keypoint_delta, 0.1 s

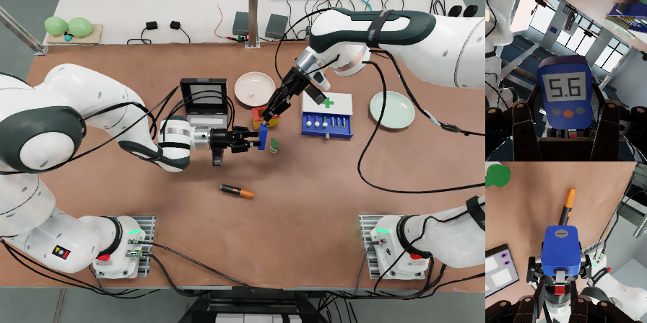R 64 674 398, -62 60 -50, 6 -60 -80, 32. L 37 742 342, 100 0 -1, 1 50 86, 56. Camera 940, -3 95 32, 100 3 0

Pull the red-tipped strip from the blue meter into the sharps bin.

R500500495502481475498520527 L500500500500479463501521537
